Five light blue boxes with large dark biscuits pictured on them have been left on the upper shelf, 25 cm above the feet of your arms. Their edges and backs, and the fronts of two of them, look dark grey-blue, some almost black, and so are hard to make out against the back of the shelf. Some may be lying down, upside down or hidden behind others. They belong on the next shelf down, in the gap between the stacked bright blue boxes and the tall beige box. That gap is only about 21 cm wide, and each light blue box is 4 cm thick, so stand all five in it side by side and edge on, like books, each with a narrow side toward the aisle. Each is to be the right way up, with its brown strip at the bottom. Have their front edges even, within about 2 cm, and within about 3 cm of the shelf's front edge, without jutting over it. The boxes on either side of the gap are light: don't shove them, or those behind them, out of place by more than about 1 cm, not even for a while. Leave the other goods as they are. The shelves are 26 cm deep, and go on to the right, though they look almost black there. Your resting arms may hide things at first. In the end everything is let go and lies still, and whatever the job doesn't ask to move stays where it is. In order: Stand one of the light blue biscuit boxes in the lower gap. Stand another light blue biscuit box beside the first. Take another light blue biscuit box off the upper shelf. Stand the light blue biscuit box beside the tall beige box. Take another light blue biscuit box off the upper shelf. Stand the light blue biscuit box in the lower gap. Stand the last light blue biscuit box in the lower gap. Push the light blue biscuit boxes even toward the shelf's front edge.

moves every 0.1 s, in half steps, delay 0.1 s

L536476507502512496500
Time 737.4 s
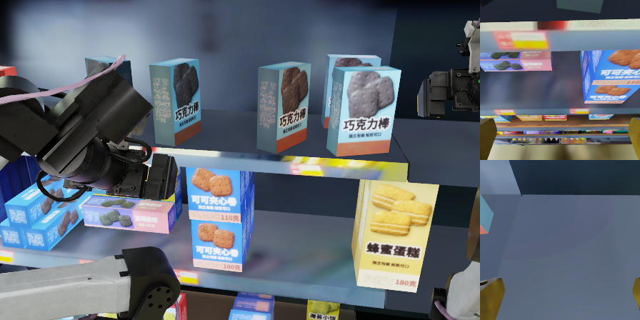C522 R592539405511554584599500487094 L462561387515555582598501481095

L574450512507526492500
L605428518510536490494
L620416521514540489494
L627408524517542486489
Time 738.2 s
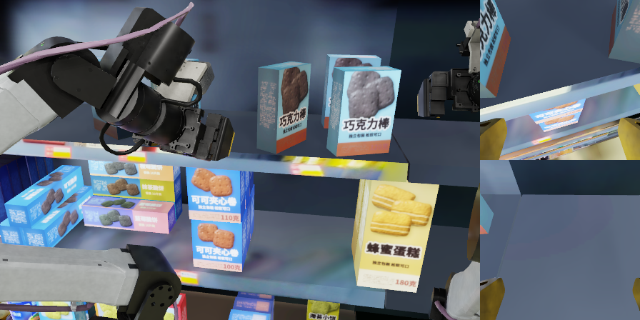C522 R592539405511554584599500487094 L489546393539552576589501454078

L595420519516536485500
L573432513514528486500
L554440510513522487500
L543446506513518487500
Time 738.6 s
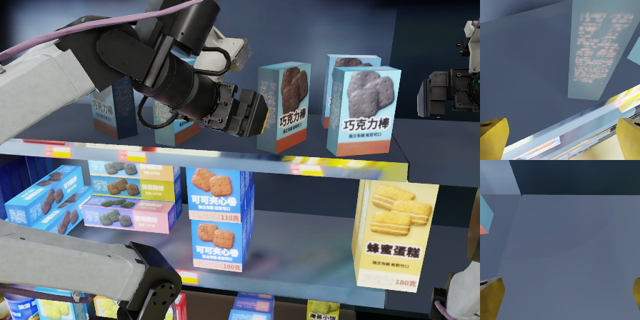C522 R592539405511554584599500487094 L502539396551549571581501441077

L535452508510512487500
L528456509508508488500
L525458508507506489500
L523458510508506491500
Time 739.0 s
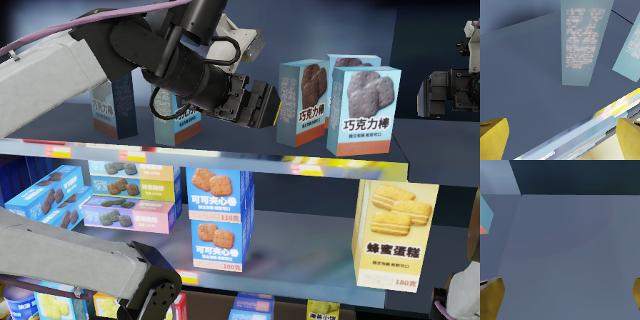C522 R592539405511554584599500487094 L507536398555547568577501437077

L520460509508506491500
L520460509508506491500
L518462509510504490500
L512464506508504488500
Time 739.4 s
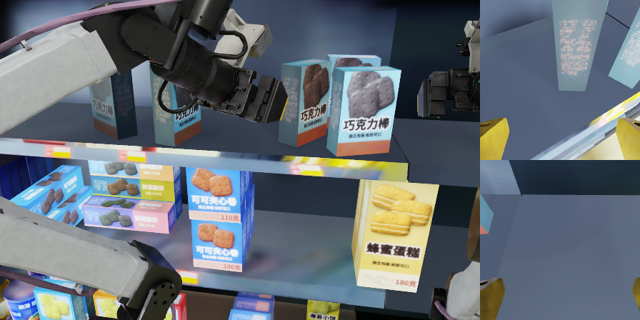C522 R592539405511554584599500487094 L510535399556548567576501435077

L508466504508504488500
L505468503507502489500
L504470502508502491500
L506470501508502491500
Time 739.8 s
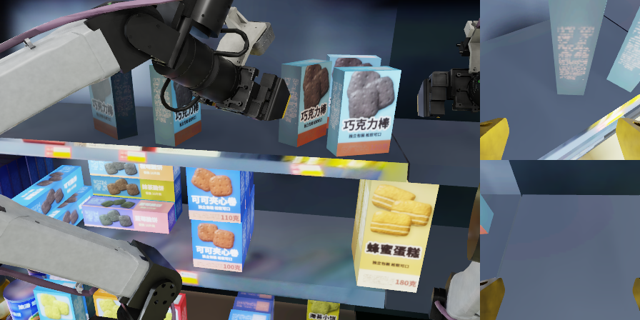C522 R592539405511554584599500487094 L510534399557547567576501435077

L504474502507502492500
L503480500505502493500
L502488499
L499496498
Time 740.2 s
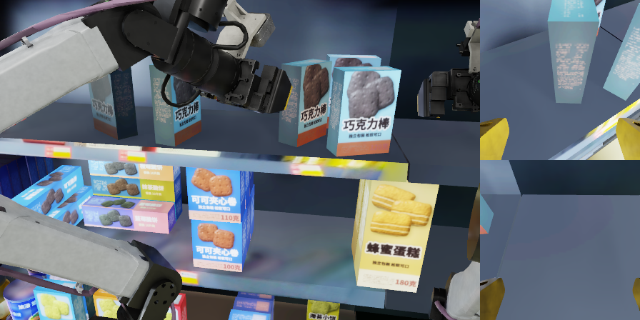C522 R592539405511554584599500487094 L511531399559543568575500434077

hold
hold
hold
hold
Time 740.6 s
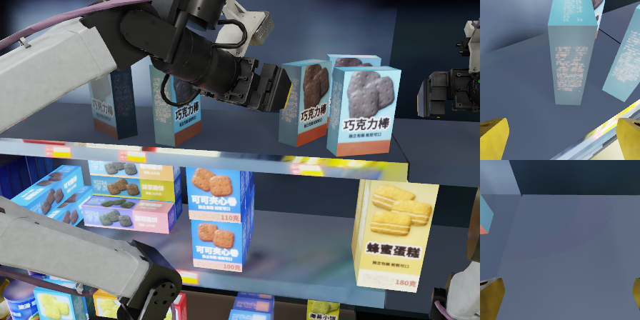C522 R592539405511554584599500487094 L511530399560542568575500434077

hold
L523504515502504496500
L545504530507508492500
L558514543507508492500
L562528548505508496500
L562526548505506496500
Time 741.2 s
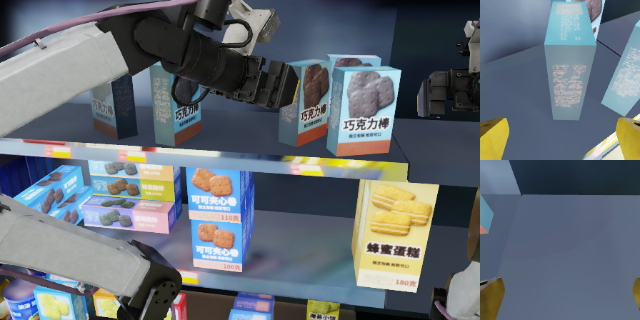C522 R592539405511554584599500487094 L516530403562538568574499433077

L558518546508506494500
L555512546509506492500
L549514545508506491500
L537524537503504497500
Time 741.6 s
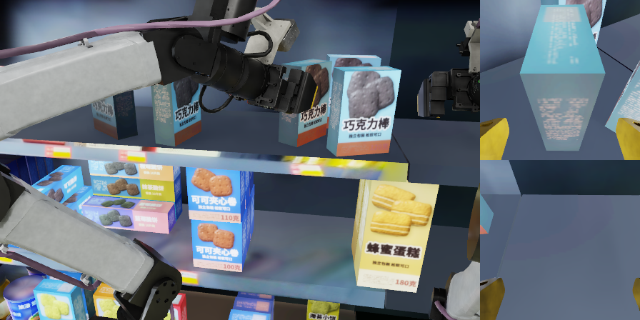C522 R592539405511554584599500487094 L524533410565535568572500431077

L527534527497502503500
L517532515497502505460
L508522507497500503460
L504520502497500503468
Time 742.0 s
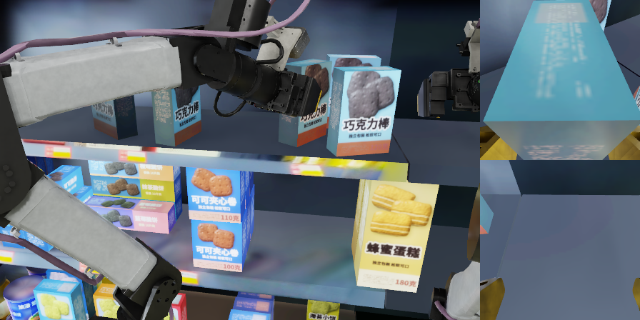C522 R592539405511554584599500487094 L528536415565536567572500430049

L503520503497500503487
L503520503497500503490
L503520503497500503492
L503520503495500504492
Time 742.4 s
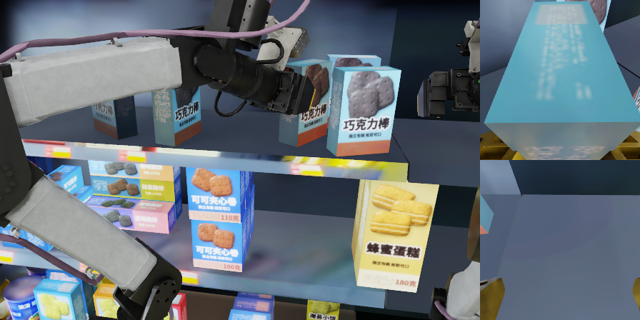C522 R592539405511554584599500487094 L528536415565535567572500430034

L501520502495500504492
L497506500495500507490
L495494497493498508490
L479484484492492506490
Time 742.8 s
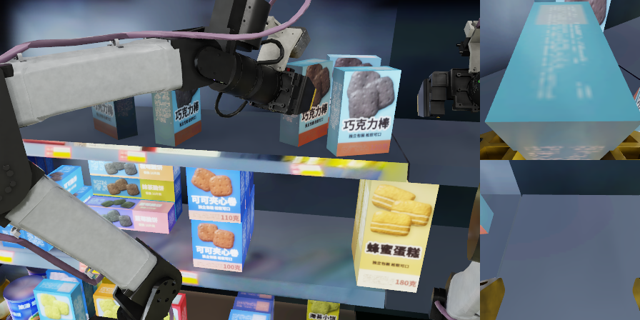C522 R592539405511554584599500487094 L529536415566535567571500430034

L461474470494486505490
L441480450491478508490
L427482435489472509490
L434484450491474508490
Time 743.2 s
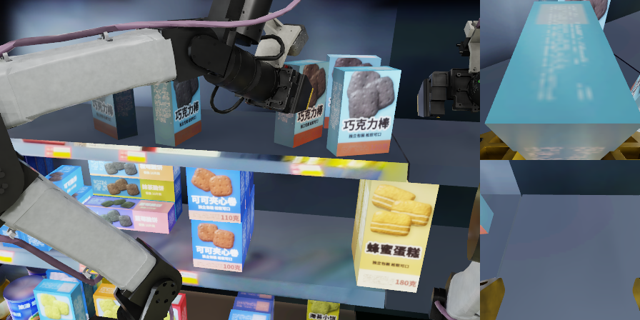C522 R592539405511554584599500487094 L525535410562540568574500433034

L433480449489472506490
L435476445490470503490
L440474445493474503490
L448466442493478495490
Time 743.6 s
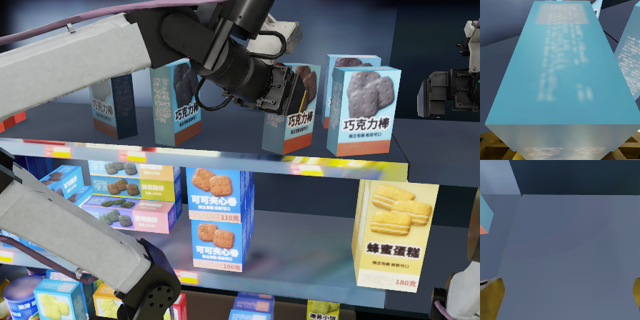C522 R592539405511554584599500487094 L521534399556547568577500437034

L452460444493478488490
L462462453494480487490
L471470454495480481490
L479484455495478481490
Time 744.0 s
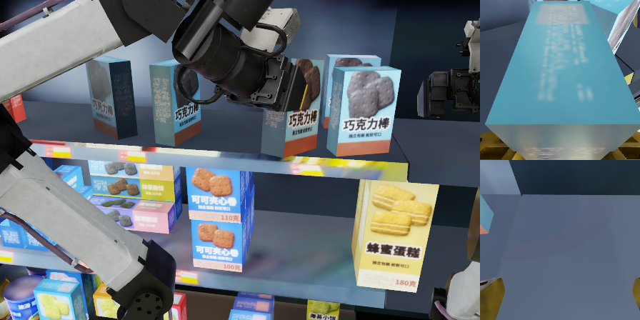C522 R592539405511554584599500487094 L518529387559547566577493437034

L484490467499482486490
L486508480500478484490
L484524493502472483490
L489534486503478485490
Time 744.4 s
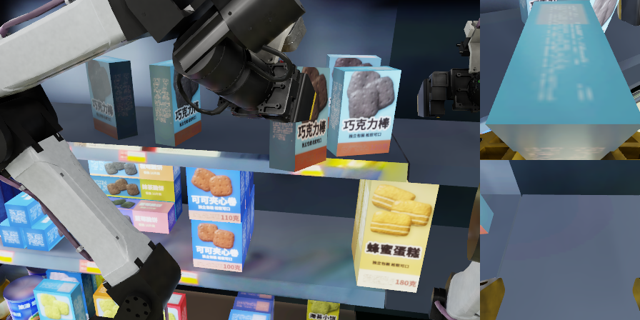C522 R592539405511554584599500487094 L520532378559548565578487439034

L493550488502480490490
L493556495505478493490
L493562495505478493490
L493538501507482492490
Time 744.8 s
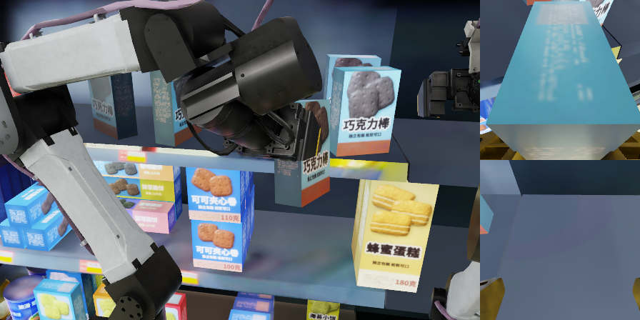C522 R592539405511554584599500487094 L521544373556549567581485443034

L491538502509484492490
L493542503511484491490
L493556501512484493490
L496536501511486494490
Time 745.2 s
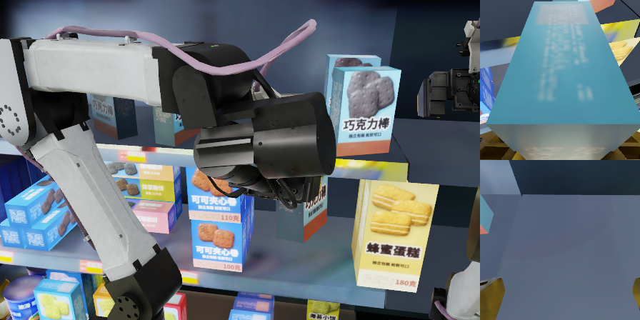C522 R592539405511554584599500487094 L522556371551550570585487448034

L498536504511484491490
L497540505511484488490
L495558507512484490490
L495534507514488492490
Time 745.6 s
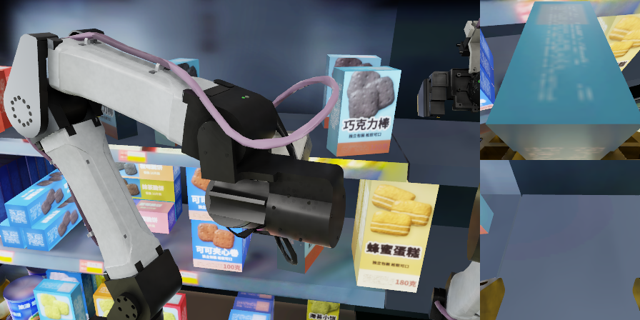C522 R592539405511554584599500487094 L522570370544550575589488455034

L494530515515486490490
L493534523519486492490
L487552531523484497490
L482548545526480500490
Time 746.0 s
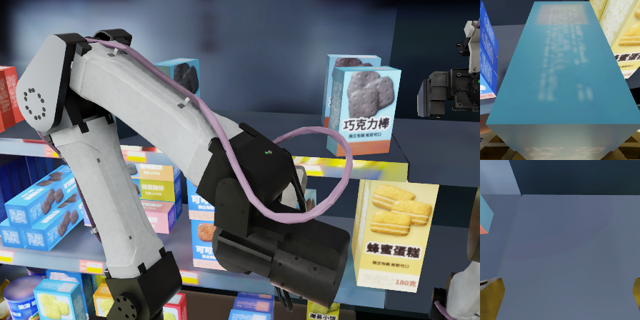C522 R592539405511554584599500487094 L520579371539548578591489461034

L483532552524480498490
L486516553524482498490
L488506543524488498490
L495492529522494498490
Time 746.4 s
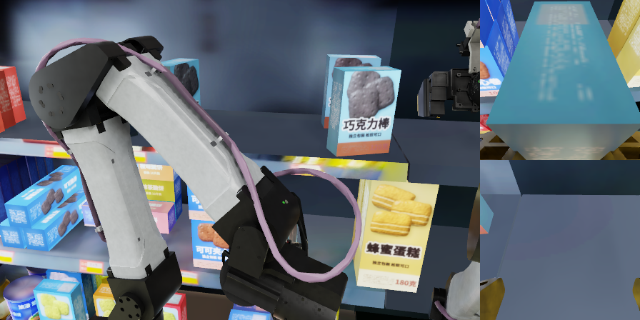C522 R592539405511554584599500487094 L517589377528545585596494472034

L493488526521496501490
L490486526520496502490
L486488527521494506490
L484486525522496508490
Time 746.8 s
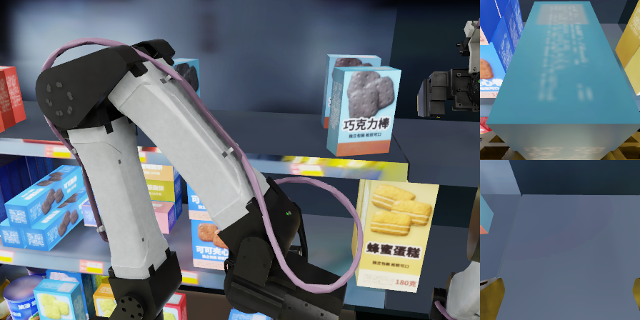C522 R592539405511554584599500487094 L516592380524542587597494476034

L488484523521496506490
L486484524519498508490
L488484523519498508490
L488482523519498508490
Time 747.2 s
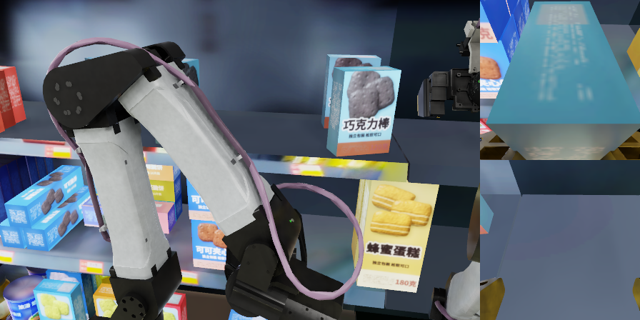C522 R592539405511554584599500487094 L514594383520541589598495480034

L491478518519500508490
L493476513518502509490
L496474511518504509490
L495474509518504509490
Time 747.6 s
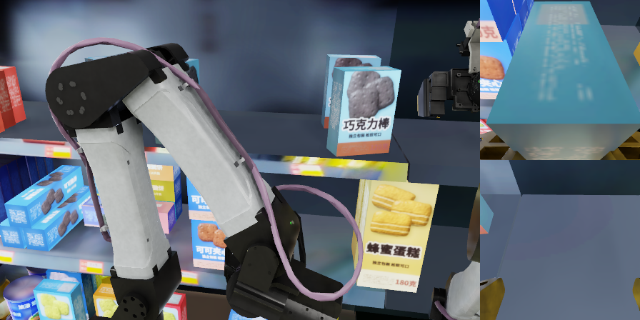C522 R592539405511554584599500487094 L513595384518541590598495482034

L495474509518504509490
L495474509518504509490
L495476509516504507490
L495480507512504506490
L497486505508502507490
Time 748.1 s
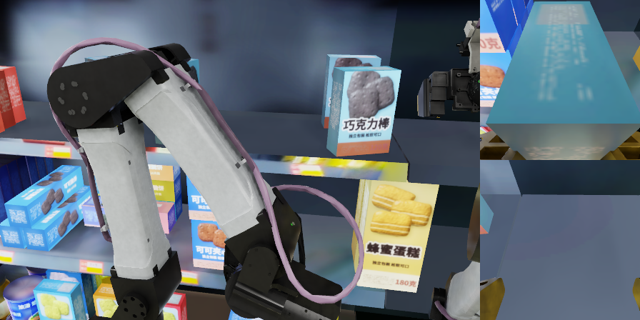C522 R592539405511554584599500487094 L513592385519535592598499480034

L497492503
L500496500
hold
hold
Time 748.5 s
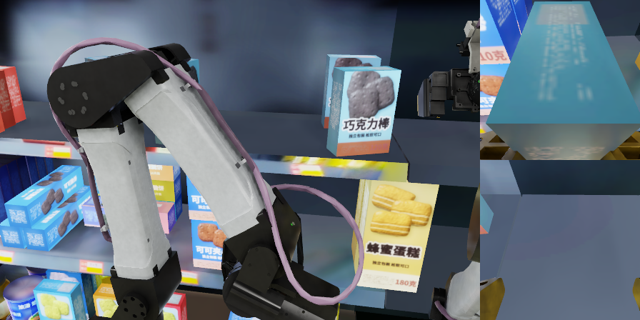C522 R592539405511554584599500487094 L512591385518534592598502480034

hold
hold
hold
hold
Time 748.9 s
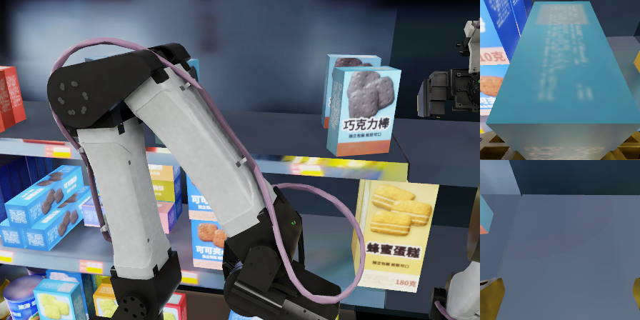C522 R592539405511554584599500487094 L513591385519534592598501480034

hold
L509502505497504497490
L519500511497506497490
L522504524499506496490
L519510531500506500490
L517514537503506500490
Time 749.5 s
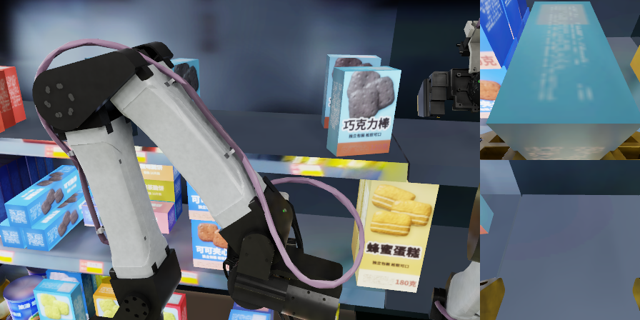C522 R592540405511554584599500487094 L514591387520535591598499479034

L521510539502508499490
L526506538499510493490
L530500535498510488490
L535500521497512490490
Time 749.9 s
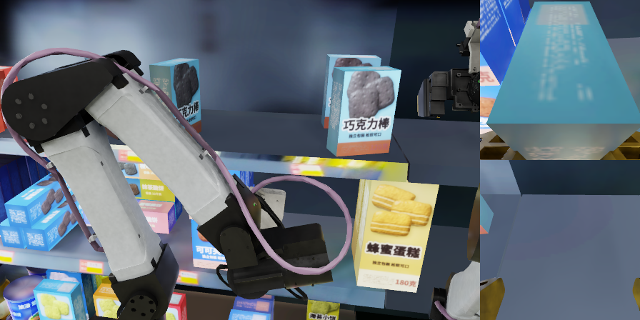C522 R592540405511554584599500487094 L513593395518535592598502480034

L527502511497510490490
L518504506497506493490
L506508508497502493490
L500508510497500493490
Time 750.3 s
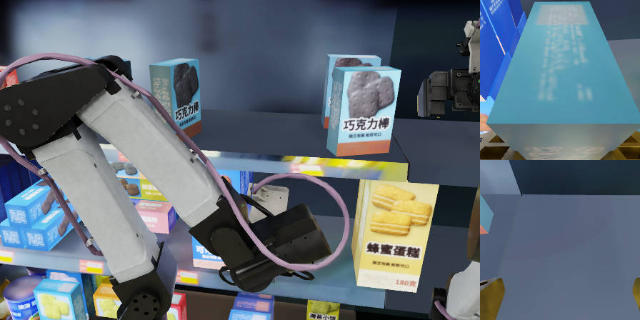C522 R592540405511554584599500487094 L515593397520535592597503478034

L496512508497498493490
L496512508497498493490
L499508506497498490490
L503508503497500490490
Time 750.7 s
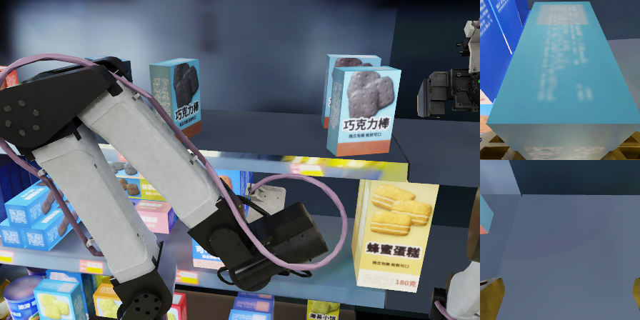C522 R592540405511554584599500487094 L513594399517535592598504480034

L506506501497502490490
L507506499497502490490
L507504499497502490490
L507504499497502490490
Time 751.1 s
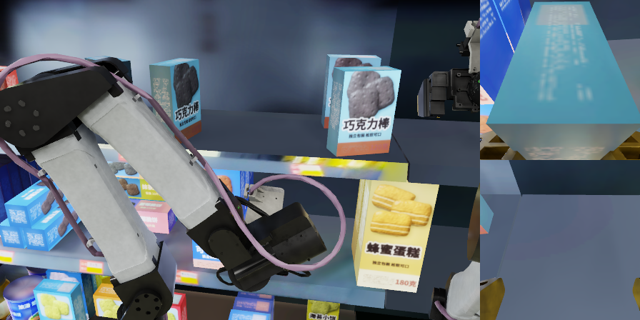C522 R592540405511554584599500487094 L513595399517535592598504480034

L507504499495502491490
L507500499497502493490
L506498501498500494490
hold
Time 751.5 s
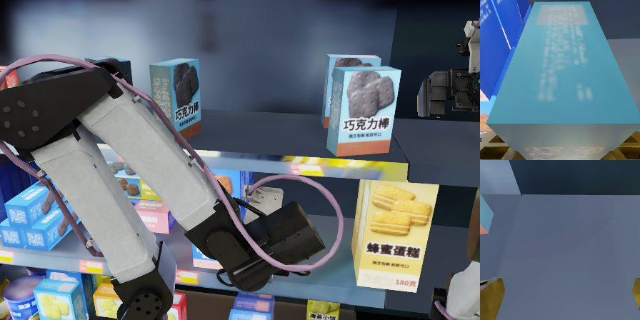C522 R592540405511554584599500487094 L514595399519536591598501479034

hold
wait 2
L493502501
L487504503501502502490
L481506502
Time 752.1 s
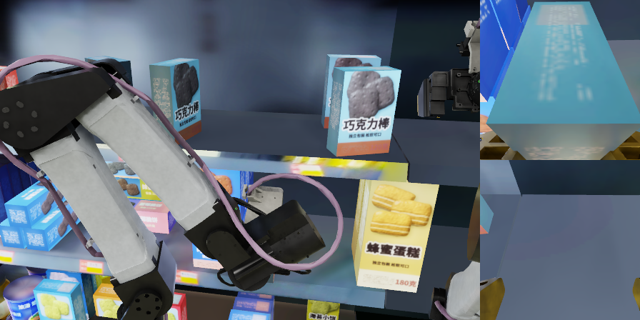C522 R592540405511554584599500487094 L513595399519536591598499480034

L480506504
L490508503
L498512501500500500490
L500518500500500503490
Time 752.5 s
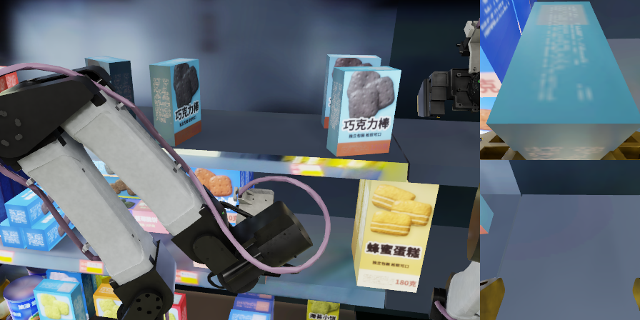C522 R592540405511554584599500487094 L510597400519535592598500479034

L497524500499500506490
L497518500499500506529
L496514498499500506529
L495514497497502505520
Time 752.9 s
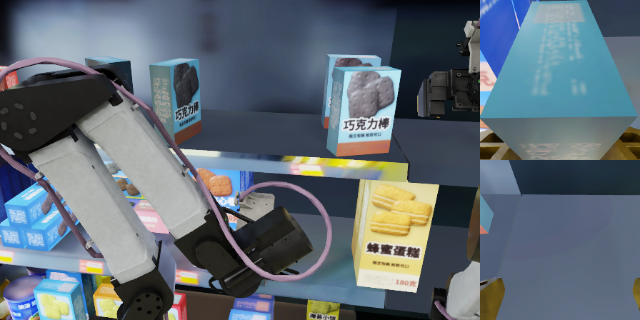C522 R592540405511554584599500487094 L510599400518535592598501480051

L496508498
L497508497
L499506498
L499506498
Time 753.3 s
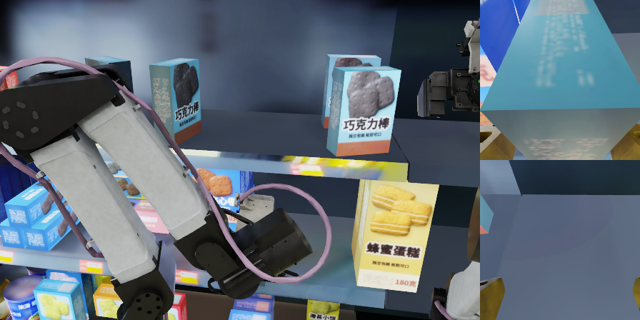C522 R592540405511554584599500487094 L510599400518536592598502480062

L490500490503496503500
L482494481506492501500
L480492472506492501500
L483486470506492495500
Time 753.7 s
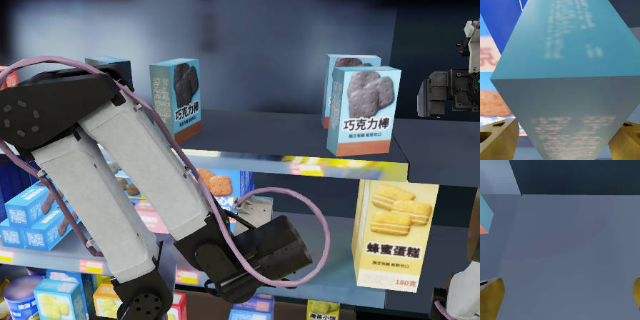C522 R592540405511554584599500487094 L509601398518537591598502480062

L483486473507492497500
L481486474507492499500
L492484478509494498500
L503480482509498495500
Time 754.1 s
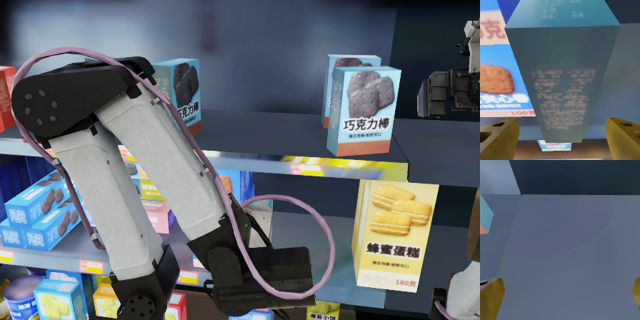C522 R592540405511554584599500487094 L509601392518537591598501480062

L506480488509498495500
L501488494509500498460
L497494500508500501460
L493498503507500502470
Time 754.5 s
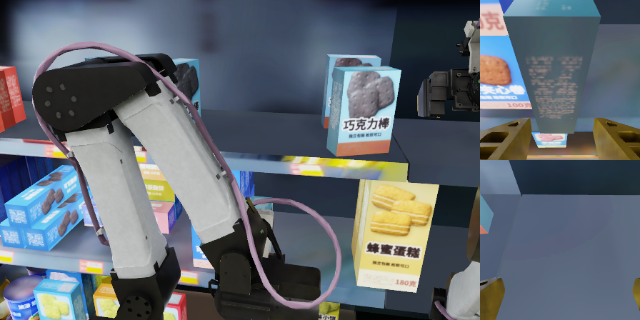C522 R592540405511554584599500487094 L510600390519537591598498481034

L491502505507502505491
L488508504505502506495
L493506503505502506500
L497500503505502506500
